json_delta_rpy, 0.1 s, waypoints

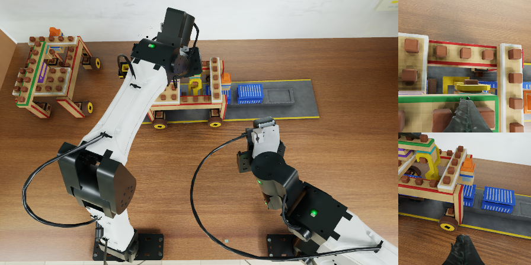R 271 -79 233, 89 19 -42, 21 -98 1, 0. L 484 72 216, 54 -19 -82, 3 -97 24, 0. Camera 60 36 785, 36 1 -93, 0 -100 -1

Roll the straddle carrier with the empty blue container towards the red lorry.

{"right": {"position": {"x": 0.3, "y": 0.0, "z": 0.1}, "rotation": {"roll": 0.1, "pitch": -0.2, "yaw": -0.2}}, "left": {"position": {"x": -4.0, "y": 22.3, "z": 34.6}, "rotation": {"roll": -8.7, "pitch": -2.2, "yaw": 0.9}}}
